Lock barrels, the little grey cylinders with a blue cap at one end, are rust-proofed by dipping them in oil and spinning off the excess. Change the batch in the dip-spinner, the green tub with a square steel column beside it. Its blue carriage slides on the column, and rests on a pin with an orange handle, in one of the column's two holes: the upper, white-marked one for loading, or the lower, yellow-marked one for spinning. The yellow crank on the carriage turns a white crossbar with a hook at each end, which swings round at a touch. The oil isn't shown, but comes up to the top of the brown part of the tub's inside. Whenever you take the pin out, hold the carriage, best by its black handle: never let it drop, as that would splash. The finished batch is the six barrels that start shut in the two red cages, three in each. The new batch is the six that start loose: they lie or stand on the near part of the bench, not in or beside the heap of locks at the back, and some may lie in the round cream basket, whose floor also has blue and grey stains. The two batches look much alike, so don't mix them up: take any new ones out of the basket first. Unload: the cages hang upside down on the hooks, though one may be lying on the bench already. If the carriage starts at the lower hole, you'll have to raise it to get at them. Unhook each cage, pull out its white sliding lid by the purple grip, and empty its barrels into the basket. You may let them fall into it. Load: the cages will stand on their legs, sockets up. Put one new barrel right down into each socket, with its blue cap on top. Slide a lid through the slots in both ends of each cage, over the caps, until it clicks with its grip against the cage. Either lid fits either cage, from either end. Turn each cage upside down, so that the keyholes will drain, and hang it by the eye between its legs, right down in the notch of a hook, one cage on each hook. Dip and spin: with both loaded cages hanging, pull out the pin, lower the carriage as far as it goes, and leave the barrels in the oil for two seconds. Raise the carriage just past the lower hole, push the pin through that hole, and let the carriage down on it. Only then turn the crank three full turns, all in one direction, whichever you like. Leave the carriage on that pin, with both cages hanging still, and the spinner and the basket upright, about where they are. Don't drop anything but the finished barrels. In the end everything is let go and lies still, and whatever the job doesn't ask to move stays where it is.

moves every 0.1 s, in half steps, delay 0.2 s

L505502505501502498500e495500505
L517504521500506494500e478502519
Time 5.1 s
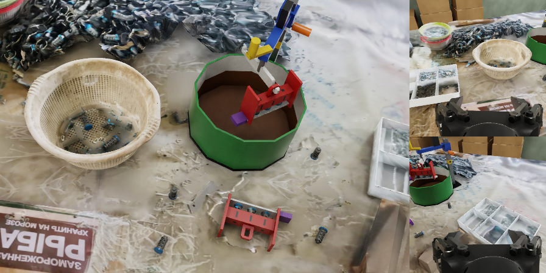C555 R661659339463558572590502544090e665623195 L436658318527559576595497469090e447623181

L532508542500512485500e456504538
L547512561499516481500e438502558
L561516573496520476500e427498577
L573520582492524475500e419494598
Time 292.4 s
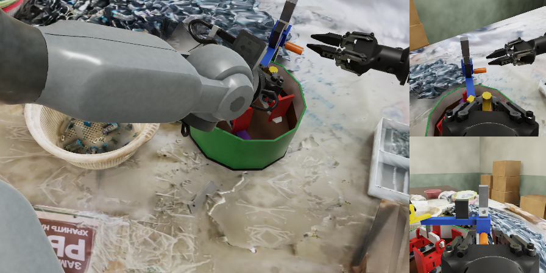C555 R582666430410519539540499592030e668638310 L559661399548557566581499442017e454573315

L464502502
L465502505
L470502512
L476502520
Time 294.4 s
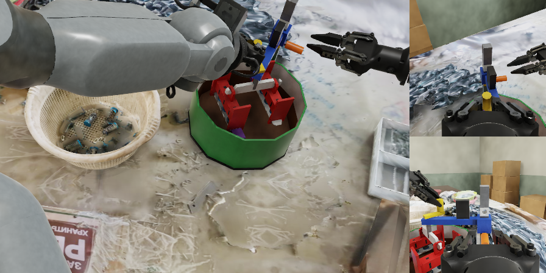C555 R582666430410519539540499592030e668638310 L554661416548557567582499442017e457575318

L534502491
L534502489
L526502480
L517502476
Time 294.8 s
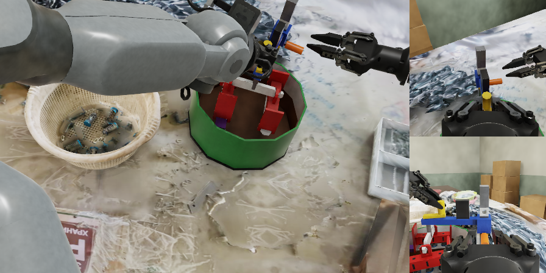C555 R582666430410519539540499592030e668638310 L559661416548557567582499442017e460575320

L514502473
L514502473
L511502476
L503502474
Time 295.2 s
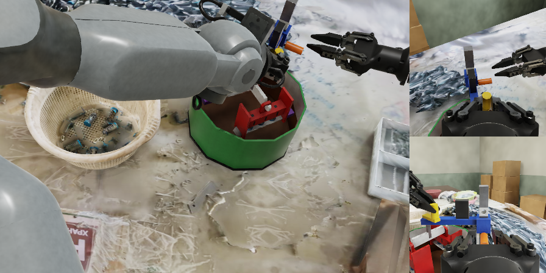C555 R582666430410519539540499592030e668638310 L564661411548557567581499442017e461575320

L496502470
L492502469
L490502470
L489502474
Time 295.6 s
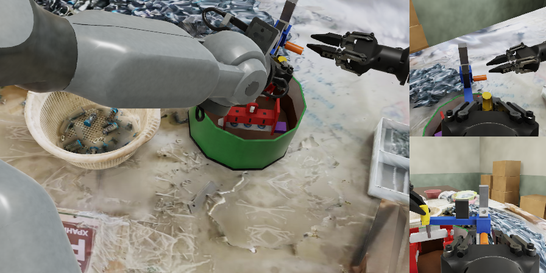C555 R582666430410519539540499592030e668638310 L564661406548557566581499442017e460574319

L483502479
L476502483
L471502484
L469502485
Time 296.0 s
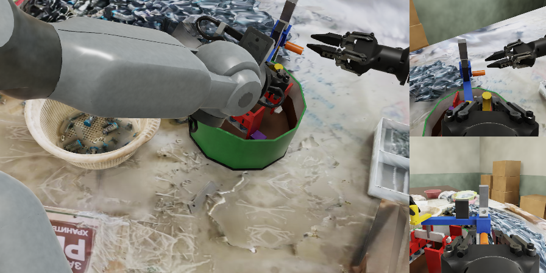C555 R582666430410519539540499592030e668638310 L562661401548557566581499442017e457573317

L472502488
L473502499
L472502505
L468502510
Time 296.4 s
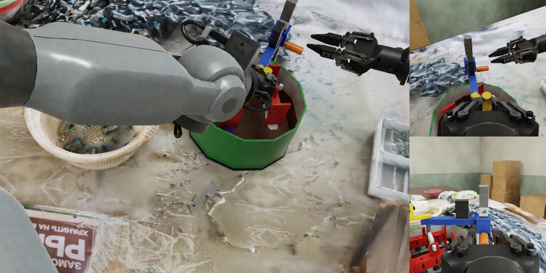C555 R582666430410519539540499592030e668638310 L557661399548557567581499442017e452573313

L465502513
L467502514
L473502522
L480502526
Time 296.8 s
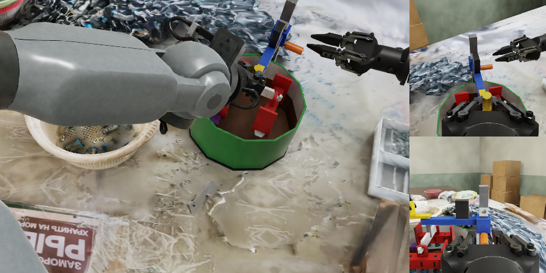C555 R582666430410519539540499592030e668638310 L552661400549557566581499441017e449573311

L483502531
L485502531
L489502526
L499502527
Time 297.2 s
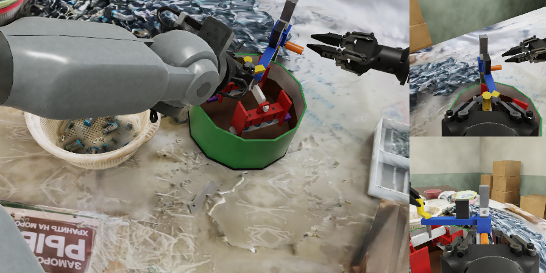C555 R582666430410519539540499592030e668638310 L548661405548557566582499442017e449573311

L505502528
L508502529
L511502526
L512502524
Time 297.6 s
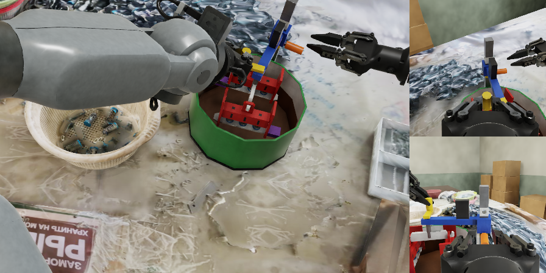C555 R582666430410519539540499592030e668638310 L548661410548557567582499442017e451574313

L518502517
L523502513
L526502509
L529502508
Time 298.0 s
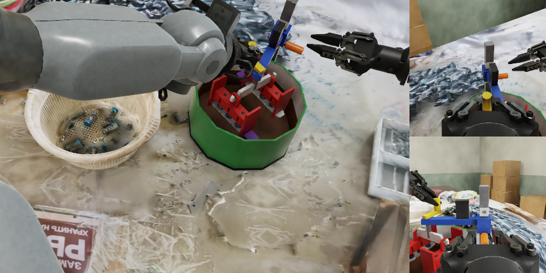C555 R582666430410519539540499592030e668638310 L551661415548557567582499442017e455575316

L528502506
L526502497
L521502491
L520502489
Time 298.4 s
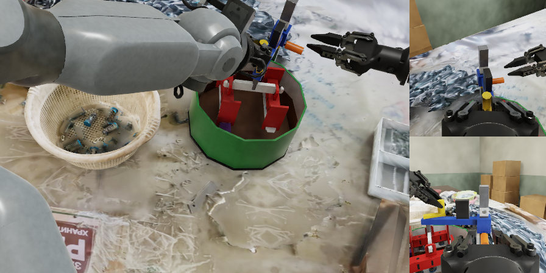C555 R582666430410519539540499592030e668638310 L557661416548557567581499442017e459575319

L521502485
L523502484
L521502483
L515502490
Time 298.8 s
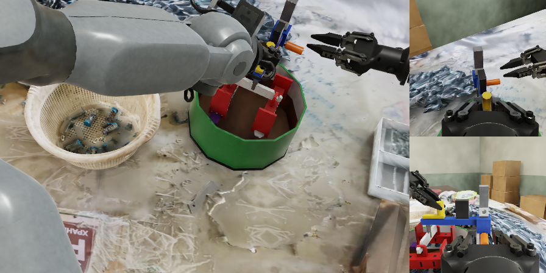C555 R582666430410519539540499592030e668638310 L560661415548557567582499442017e460575320

L507502490
L506502487
L504502485
L502502486
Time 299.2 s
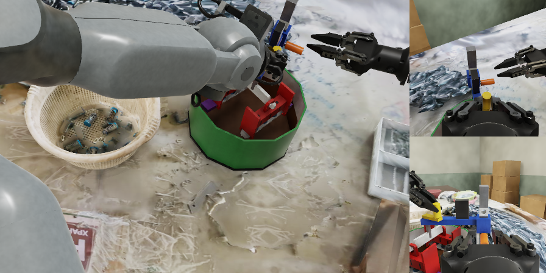C555 R582666430410519539540499592030e668638310 L563661413548557567582499442017e461575320

L499502489
L496502491
L496502491
L496502493
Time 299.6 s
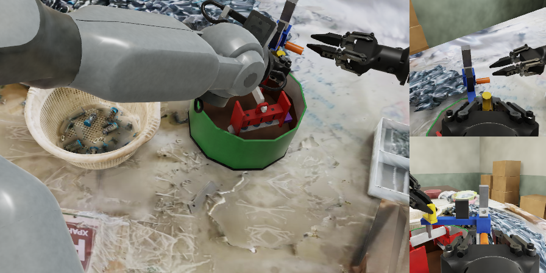C555 R582666430410519539540499592030e668638310 L564661410549557566581499441017e461575320

L496502493
L496502493
L496502491
L496502491
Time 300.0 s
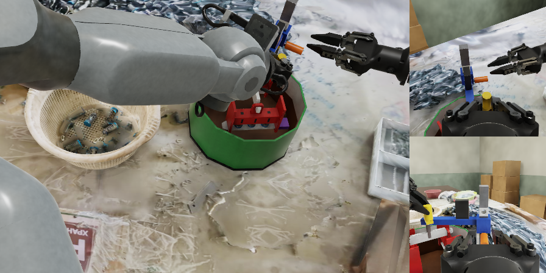C555 R582666430410519539540499592030e668638310 L564661408549557566581499442017e461574320

L496502491
L498502491
L497502495
L499502498
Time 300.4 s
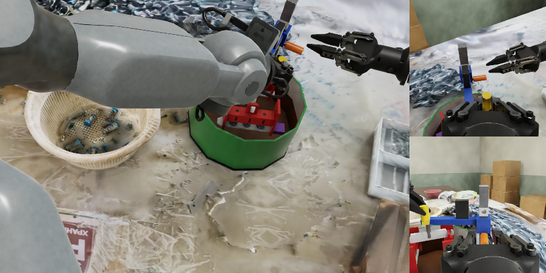C555 R582666430410519539540499592030e668638310 L564661407548557567581499442017e460574319

hold
hold
hold
hold
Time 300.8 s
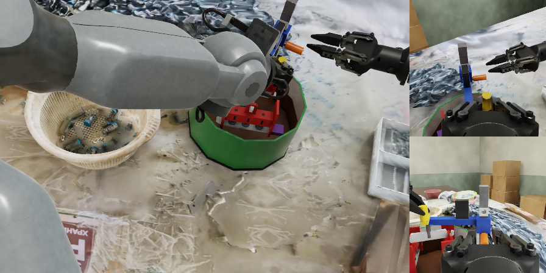C555 R582666430410519539540499592030e668638310 L564661406548557567581499442017e460574319

hold
hold
L498502499499500502514
L498502499500500500514
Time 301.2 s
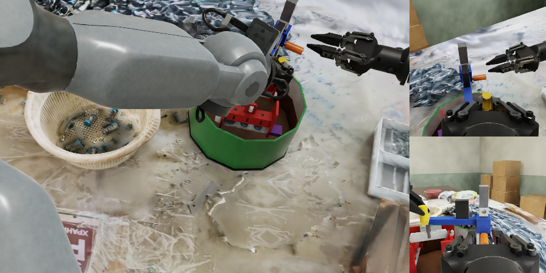C555 R582666430410519539540499592030e668638310 L564661406548557566581499442017e460574319

L498500499500500500512
L501492504
L501492504
L502490507
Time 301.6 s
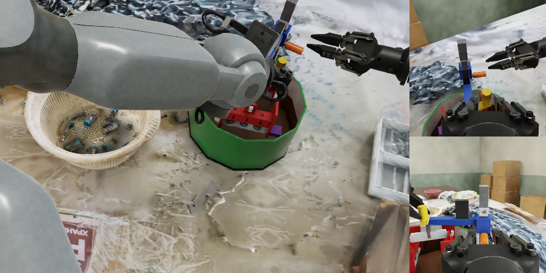C555 R582666430410519539540499592030e668638310 L564662405548558566581499442029e460574319

L502490507
L499480502
L496468499
L496458499
L499458498
L499460498
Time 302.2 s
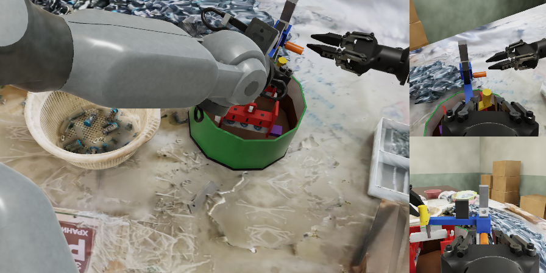C555 R582666430410519539540499592030e668638310 L563660404547559565581499442030e459572318

L497460497
L498470501
R505492497500500500540 L498470499502500499540
R512482495500500500540 L497468495502500499540
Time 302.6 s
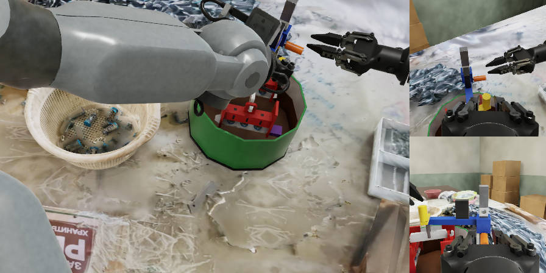C555 R582666430410519539540499592030e669638310 L562654403548559565581499442030e457570315

R514476494500500500530 L497460497503500497530
R514474494500500500511 L495460495502500499511
R512474493 L495460495
R512474493 L497458495
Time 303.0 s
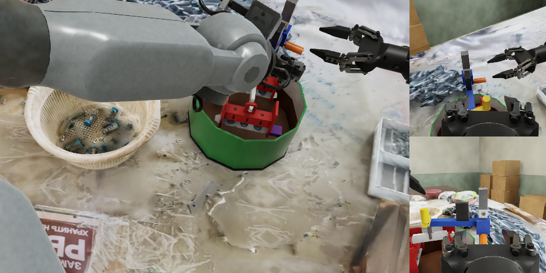C555 R584664429410520539540499592069e670637309 L561650401548559565581499442068e455567313

R512474493 L495462495
R514474494 L495460495
R509480496 L498470499
R502488499 L501480504
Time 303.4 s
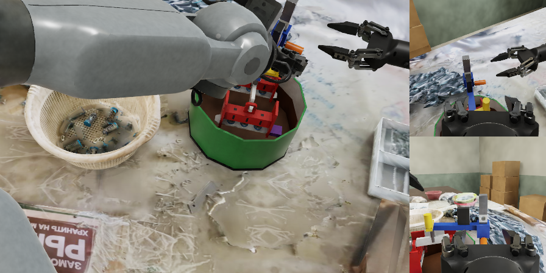C555 R587659428410520539540499592070e672635307 L560645399548559565581499442069e454565310

R499496498 L501488504
L501488504
L503488505
L503492503
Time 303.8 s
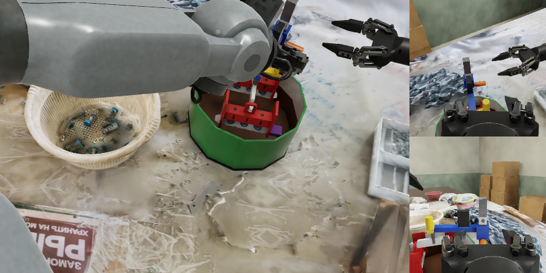C555 R588658428410520539540499592070e673634307 L559643399548559565581499442069e453564309

L501494502
L501494502
L501496502
L501496502
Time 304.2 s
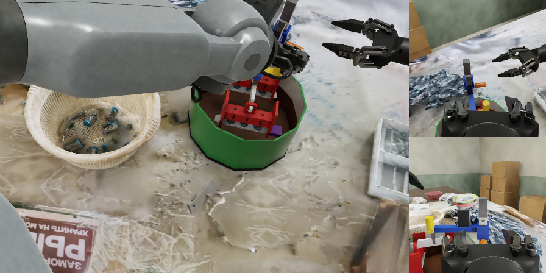C555 R588658428410520539540499592070e673634307 L559642399548558566581499442069e453564309

L499496502
hold
hold
hold
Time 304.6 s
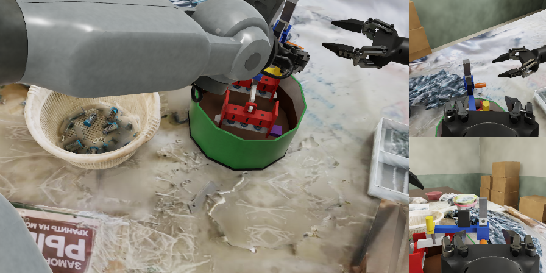C555 R587657428410519539540499592070e673634307 L559642399548558566581499442069e453564309

hold
hold
hold
hold
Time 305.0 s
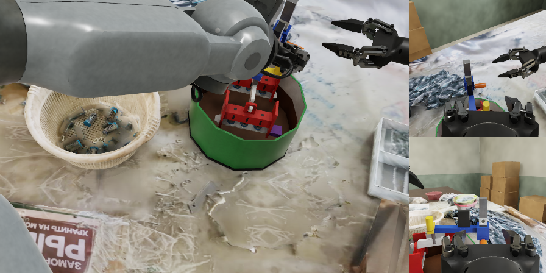C555 R587657428410519539540499592070e673634307 L559642399548558566581499442069e453564309

hold
hold
hold
hold
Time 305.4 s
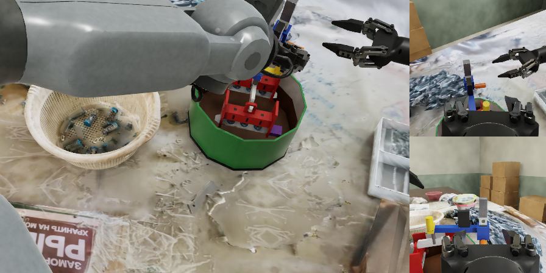C555 R587657428410519539540499592070e673634307 L559642399548558566581499442069e453564309

done
